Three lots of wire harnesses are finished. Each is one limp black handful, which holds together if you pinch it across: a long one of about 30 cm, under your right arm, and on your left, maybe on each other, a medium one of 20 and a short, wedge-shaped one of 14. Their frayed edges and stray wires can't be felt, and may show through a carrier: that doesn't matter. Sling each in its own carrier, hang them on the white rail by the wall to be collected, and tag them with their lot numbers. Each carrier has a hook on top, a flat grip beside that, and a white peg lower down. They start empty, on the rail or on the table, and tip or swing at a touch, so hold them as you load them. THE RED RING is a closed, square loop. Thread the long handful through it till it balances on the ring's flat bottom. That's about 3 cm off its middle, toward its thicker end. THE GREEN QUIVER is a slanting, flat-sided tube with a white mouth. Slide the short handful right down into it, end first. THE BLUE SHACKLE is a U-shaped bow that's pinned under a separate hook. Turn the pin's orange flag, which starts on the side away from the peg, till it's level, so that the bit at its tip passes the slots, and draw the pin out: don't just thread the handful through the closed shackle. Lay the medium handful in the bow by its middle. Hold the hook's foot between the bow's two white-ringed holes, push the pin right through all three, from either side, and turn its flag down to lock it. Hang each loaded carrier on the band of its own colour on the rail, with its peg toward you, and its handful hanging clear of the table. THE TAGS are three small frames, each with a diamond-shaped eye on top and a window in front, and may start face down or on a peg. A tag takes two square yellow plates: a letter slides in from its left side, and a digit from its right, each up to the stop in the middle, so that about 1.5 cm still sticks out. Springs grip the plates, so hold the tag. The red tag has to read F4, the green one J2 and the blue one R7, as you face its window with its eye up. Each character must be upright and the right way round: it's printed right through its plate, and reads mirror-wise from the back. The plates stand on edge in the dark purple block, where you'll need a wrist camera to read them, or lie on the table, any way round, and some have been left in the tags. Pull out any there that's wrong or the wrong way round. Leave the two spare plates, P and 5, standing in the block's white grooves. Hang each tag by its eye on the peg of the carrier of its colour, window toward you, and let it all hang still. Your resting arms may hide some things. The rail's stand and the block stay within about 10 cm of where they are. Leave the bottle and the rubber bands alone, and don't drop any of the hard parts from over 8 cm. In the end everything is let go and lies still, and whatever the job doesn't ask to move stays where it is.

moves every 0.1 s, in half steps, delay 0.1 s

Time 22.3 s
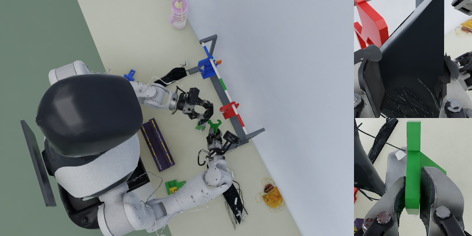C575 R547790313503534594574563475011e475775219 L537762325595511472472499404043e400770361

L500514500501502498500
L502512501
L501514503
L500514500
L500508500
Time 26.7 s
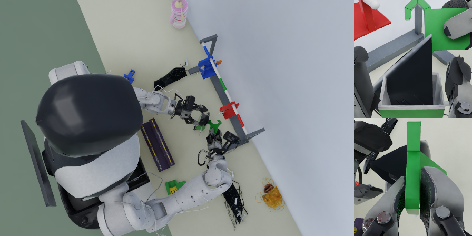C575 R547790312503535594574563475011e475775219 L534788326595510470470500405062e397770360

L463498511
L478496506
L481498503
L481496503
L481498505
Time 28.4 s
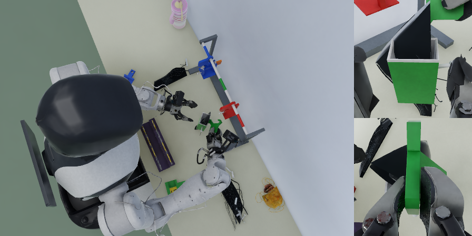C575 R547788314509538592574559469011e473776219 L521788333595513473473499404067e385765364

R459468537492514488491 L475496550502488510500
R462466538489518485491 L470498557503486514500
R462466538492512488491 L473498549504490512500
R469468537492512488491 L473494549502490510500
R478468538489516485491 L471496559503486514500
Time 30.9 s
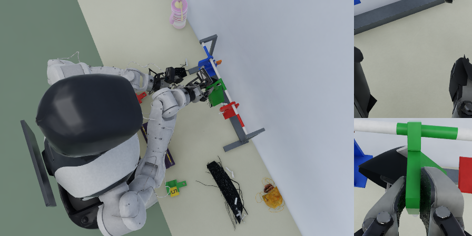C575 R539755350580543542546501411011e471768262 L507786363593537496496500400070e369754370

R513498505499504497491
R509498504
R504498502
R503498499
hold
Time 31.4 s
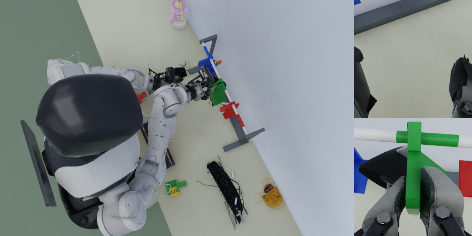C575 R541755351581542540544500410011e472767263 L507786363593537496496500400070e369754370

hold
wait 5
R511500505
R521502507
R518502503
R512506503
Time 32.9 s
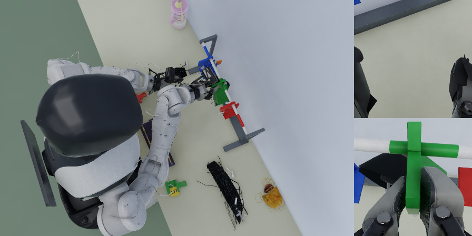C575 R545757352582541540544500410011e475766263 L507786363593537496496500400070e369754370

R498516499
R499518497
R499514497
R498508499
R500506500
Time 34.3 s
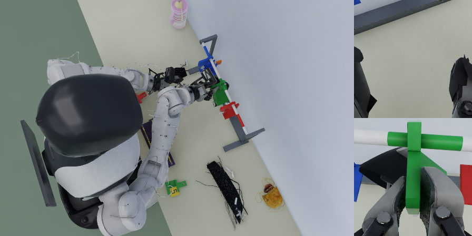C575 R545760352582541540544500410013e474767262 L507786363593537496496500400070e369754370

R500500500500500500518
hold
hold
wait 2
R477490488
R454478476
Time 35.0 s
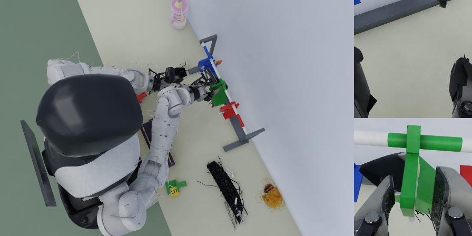C575 R544759352582541540544500410034e474767261 L507786363593537496496500400070e369754370

R448474478506496500540
R456478482511494500540
R467486486519490501540e466524466
R475490492526486500534e464526457
R482496490530486502522
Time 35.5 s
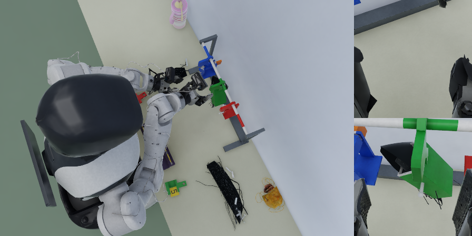C575 R534753348580535549549509413085e469771255 L507786363593537496496500400070e369754370

R486496492530486500509
R488496493530484500500
R488498493530484500500
R489496489532486500500
R489498491532486500500
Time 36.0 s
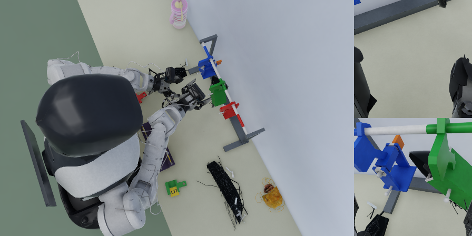C575 R530752348571516569562532428100e462776242 L507786363593537496496500400070e369754370

R489498491530486500500
R489498491530484502500
R490498492530484502500
R491498490530486500500
R490500494530486500500
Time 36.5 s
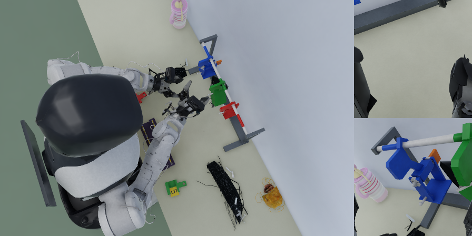C575 R527749347559493581572550452100e456778233 L507786363593537496496500400070e369754370

R490502494530486500500
R492500494530484500500
R492500494528484501500
R492500494528486501500
R491496496530484500500
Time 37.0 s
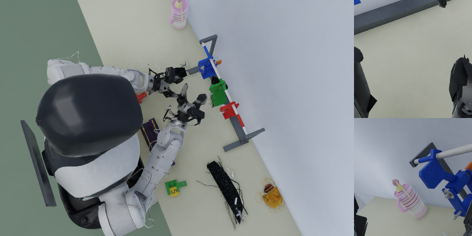C575 R523748347546468583578560480100e455778229 L507786363593537496496500400070e369754370

R491498496530484500500
R493496495530486500500
R491496496530486500500
R490494498531484498500
R489494500531482498500
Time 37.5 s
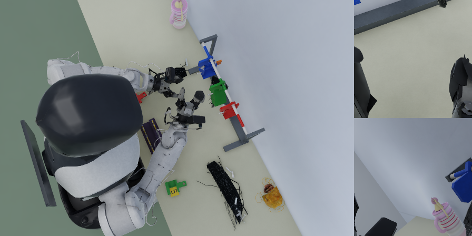C575 R520746347533443575579560510100e458778232 L507786363593537496496500400070e369754370

R489494500530484500500
R495496502528462531500
R500502504525436560500
R499500502525426569500
R497500501526420574500e572490472
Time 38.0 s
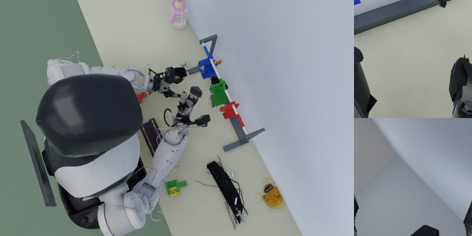C575 R518746349528432568552570549100e465777236 L507786363593537496496500400070e369754370

R496500500530414580500e571486475
R494498500534406586500e557488483
R496498498537400593500e539490490
R498496495540394601500e521494496
R509508467520424582500e515498454
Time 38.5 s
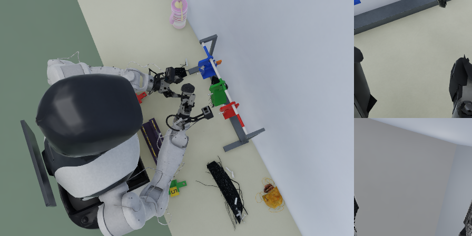C575 R515748352525435571479568570100e474776231 L507786363593537496496500400070e369754370

R521518439499456558500
R518518447489486521500
R520524452480498507500
R523530449472500510500
R521524455480502507500
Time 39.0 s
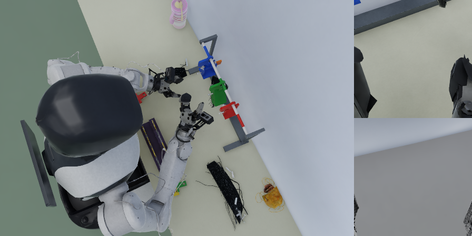C575 R517753341527449582440558555100e477774216 L507786363593537496496500400070e369754370

R518524458481500505500
R523532451471498507500
R522524457478500506500
R520522456479502504500e498478447
R523532449473500508500
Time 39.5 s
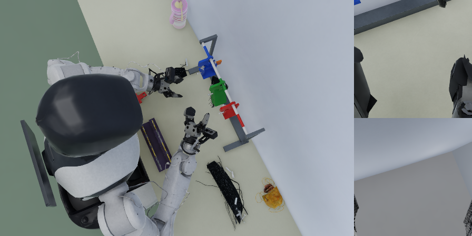C575 R522760329529469591436565542100e479768199 L507786363593537496496500400070e369754370

R522524457480500507500
R520522458478500506500
R523530449471500507500
R522522457479502504500
R520522458479500504500
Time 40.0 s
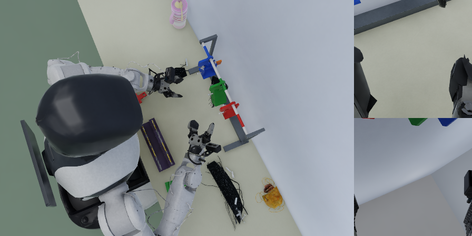C575 R527768317530493595432568527100e481760186 L507786363593537496496500400070e369754370

R521534450473498508500
R524522458479500504500e502468468
R521522459479500504500e501470472
R523530449473500508500
R521524459478502506500
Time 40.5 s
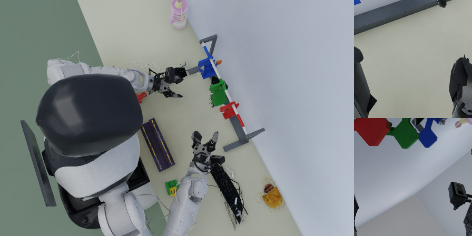C575 R531775305528515595427567511100e482751177 L507786363593537496496500400070e369754370

R521522459479500504500
R521532450471500507500
R524522458479502504500
R521516461481500505500
R525530450471498507500
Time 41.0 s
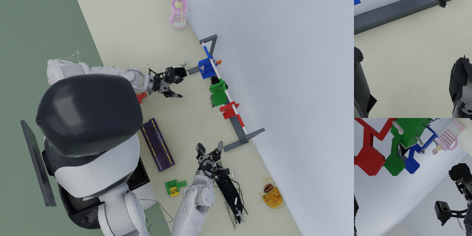C575 R536781294527537589423563497100e485741172 L507786363593537496496500400070e369754370

R526518459477500503500
R528518460479502504500
R527530451474500506500
R528520460480500502500
R526520459479500504500
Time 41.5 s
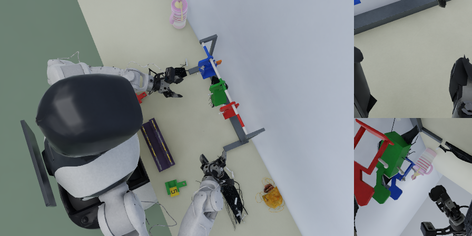C575 R541788282523558578419556482100e488735169 L507786363593537496496500400070e369754370

R528528449473500508500
R527520461481502505500
R524520462479502504500
R523532449471500507500
R524518462481500505500
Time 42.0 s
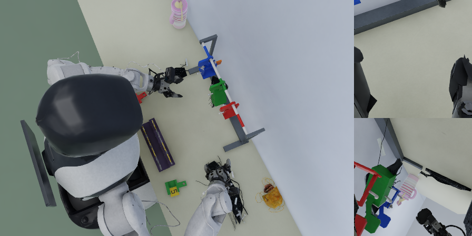C575 R546794270518575563416545470100e490733170 L507786363593537496496500400070e369754370

R524518462481500505500
R525530450473500508500
R524522464481502505500
R525520467481502505500
R524530452473500508500e529492519
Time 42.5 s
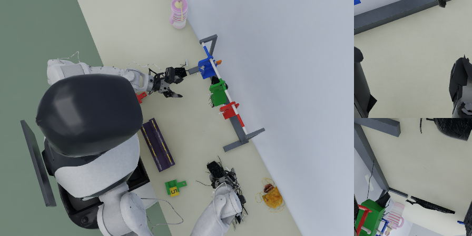C575 R551800259513588546414533462100e494734173 L507786363593537496496500400070e369754370

R524520464481500505500e528482512
R525520461478500506500
R526528448471500507500
R526520459479500504500
R527516461479500504500
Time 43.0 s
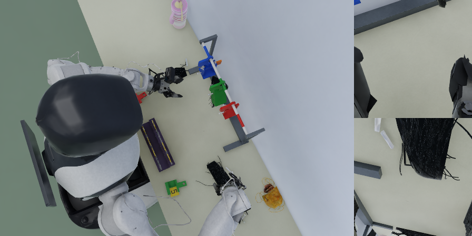C575 R555807248506596526412518455100e502730177 L507786363593537496496500400070e369754370

R524520458476500505500
R526518459479500504500
R518508477488500502500
R514506482488500502500
R512510481488500502500
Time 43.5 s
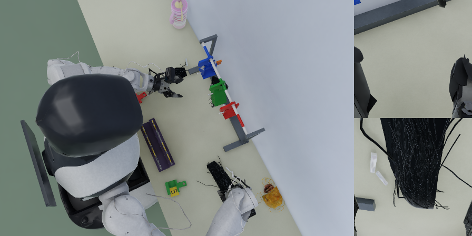C575 R560810239502599510412506454100e509721182 L507786363593537496496500400070e369754370

R515510480488498502500
R511508485492500503500
R510504487493500501500
R509504489493500501500
R506506490493500501500
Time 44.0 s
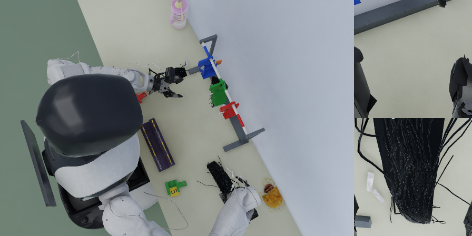C575 R562813235499600502412500453100e513718186 L507786363593537496496500400070e369754370

R506506490493500501500
R506506490
R506502496
hold
hold
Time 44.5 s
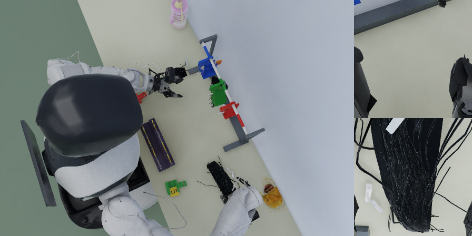C575 R563814233498600498412498453100e515716189 L507786363593537496496500400070e369754370

hold
hold
R494524508500500500468
R489544515500502500468
R486540512499500502480
R491536505e513498521
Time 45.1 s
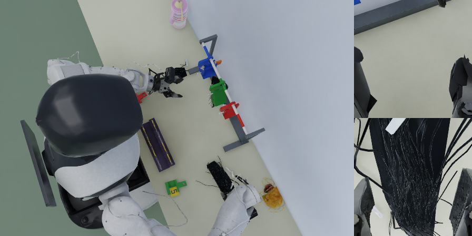C575 R562818235499600498412498453071e516718190 L507786363593537496496500400070e369754370

R497534503e514496523
R497530497
R501516498
R498516499
R498518499
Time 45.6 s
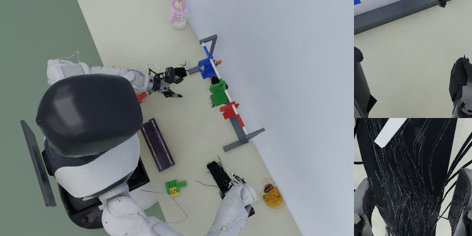C575 R562825236499600498412498453069e518718194 L507786363593537496496500400070e369754370

R496520498e510494517
R496514498e510488517
R502508496
R504508500
R500512500
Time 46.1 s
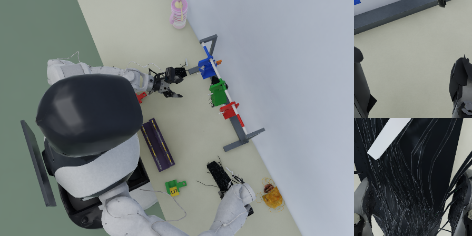C575 R561828236498600498412498453069e520718197 L507786363593537496496500400070e369754370

R498514499
R498510499e506494511
R496508498e505494509
R500500500
R500500500
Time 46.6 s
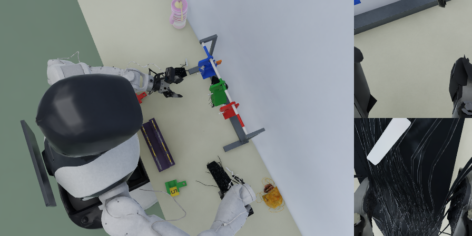C575 R561829235498600498412498453068e520717197 L507786363593537496496500400070e369754370

R497504501
hold
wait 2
R498502504
R498502504500502500495
R499502502500502500495
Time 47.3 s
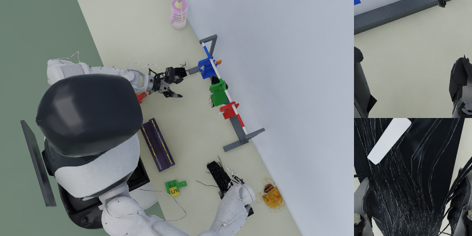C575 R561829235498600498412498453067e520718197 L507786363593537496496500400070e369754370

R499500502500500500493
R499500502500500500493
R500500500500500500493
R498500499500500500493
R498500499499500502493
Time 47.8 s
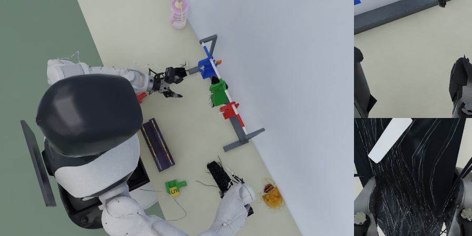C575 R562829236499600498411498454056e520718197 L507786363593537496496500400070e369754370

R498502499499500502493
R498502499500500500493
R498502499500500500493
R496502498499500502493
R499502497499500502493
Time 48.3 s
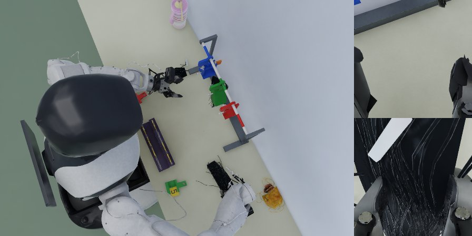C575 R562829236499600498411498454046e520718197 L507786363593537496496500400070e369754370

R499502497500500500493
R497502497500500500493
R496502498500500500493
R496502498499500502495
R497502497499500502495
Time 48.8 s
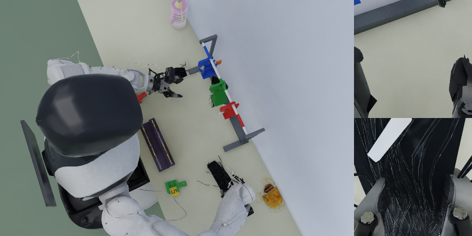C575 R562829236499600498411498454042e520718197 L507786363593537496496500400070e369754370

R497502497499500502506
hold
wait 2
R499486497 L520488482500494500500
R499472497 L541476465500488500500
R506460502 L553462451497488497500
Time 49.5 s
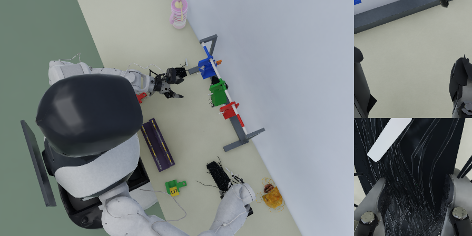C575 R560828235497600497411496454042e520717197 L509786361592538500500500400070e372756369

R512468507 L533474468499492497500
R511468509 L533474468499492497500
R510460506e502466496 L542472461500488500500
R512454507e502460496 L553462451499488497500
R513468505 L535474467497494497500
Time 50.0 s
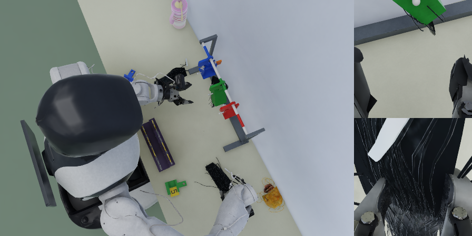C575 R560821235496600497411496454042e519713194 L519779352592538510511500401070e384765362

R512468507 L533478468498494499500
R509462504 L541478465499486502500
R511454505 L553464451499486497500
R510468506e502468501 L534478466499494497500
R510468506e502466505 L532478466498494499500
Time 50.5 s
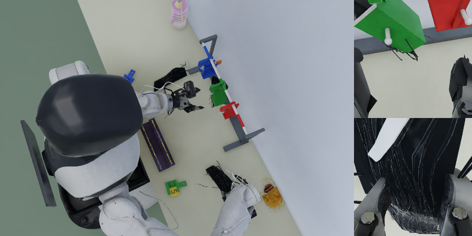C575 R560813235497600497411496454042e518708192 L529772343591537519521500402070e399772353

R509460504 L538474462499486502500
R512454507 L546462448499488497500
R510468506 L529478467501494498500
R510460506 L532470455500488500500e557498441
R508446506e494458498 L544452436499478502500e585490410
